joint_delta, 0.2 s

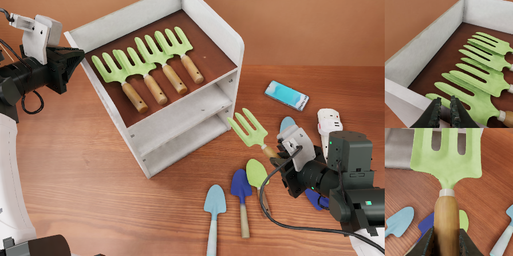R joints 5 57 54 -44 -25 -26, 269 -157 240, 58 47 -66, 65 -76 3, 20. L joints 20 90 104 -48 46 26, 420 283 414, 80 -46 -39, -51 -86 -1, 7. Camera 4 7 861, 48 5 -87, 4 -100 -3

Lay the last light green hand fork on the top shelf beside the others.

R596560642447599622480 L500509505490499501499
